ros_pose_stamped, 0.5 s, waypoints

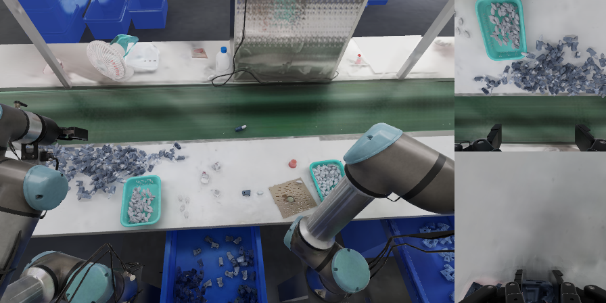R 420 -625 16, 0 0 -100, -92 -38 0, 38. L 381 440 428, 48 -1 -88, 2 100 -1, 87. Camera -93 -2 1047, 54 -4 -84, -5 -100 1
right_pose: {position: {x: 0.4198, y: -0.6249, z: 0.0164}, orientation: {x: -0.831, y: 0.556, z: 0.001, w: 0.002}}
right_gripper: {position: 0.0385}
left_pose: {position: {x: 0.3810, y: 0.4396, z: 0.4281}, orientation: {x: 0.006, y: 0.969, z: -0.006, w: 0.247}}
left_gripper: {position: 0.0874}

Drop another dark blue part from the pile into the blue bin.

right_pose: {position: {x: 0.4148, y: -0.6142, z: 0.1232}, orientation: {x: -0.831, y: 0.556, z: 0.002, w: 0.002}}
right_gripper: {position: 0.0000}
left_gripper: {position: 0.0876}
